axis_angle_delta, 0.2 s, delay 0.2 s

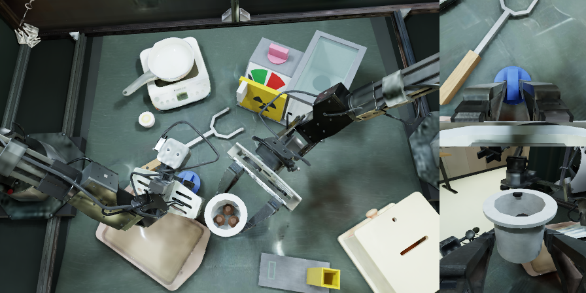R -130 29 156, -70 71 -7, 71 70 0, 53. L -34 126 34, 46 -28 -84, -47 -88 3, 16. Camera -222 9 732, 36 5 -93, -3 -100 -7

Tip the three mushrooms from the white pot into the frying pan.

right position: 0.0 0.0 0.0; rotation: 0.14 -0.99 0.04 0.1; gripper: 4.2
left position: 0.6 1.0 -1.0; rotation: 0.90 -0.28 0.33 2.2; gripper: 0.0
